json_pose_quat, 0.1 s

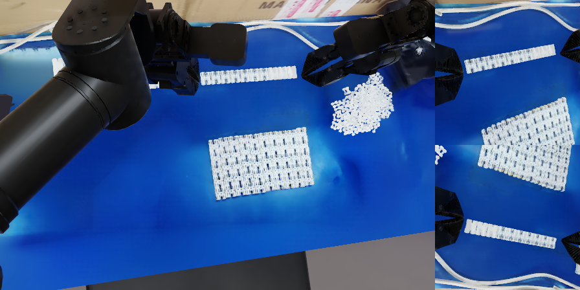R 348 -164 18, -9 41 -91, 98 21 0, 0. L 353 43 21, -10 -40 -91, -97 23 0, 0. Camera 173 181 858, 8 -19 -98, -13 -97 18
{"right": {"position": [0.348, -0.164, 0.018], "rotation": [0.167, -0.615, -0.759, -0.133], "gripper": 0.000}, "left": {"position": [0.353, 0.043, 0.021], "rotation": [0.165, 0.606, -0.767, 0.130], "gripper": 0.000}}

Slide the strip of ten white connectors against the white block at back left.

{"right": {"position": [0.349, -0.165, 0.015], "rotation": [0.166, -0.615, -0.759, -0.133]}, "left": {"position": [0.353, 0.044, 0.018]}}
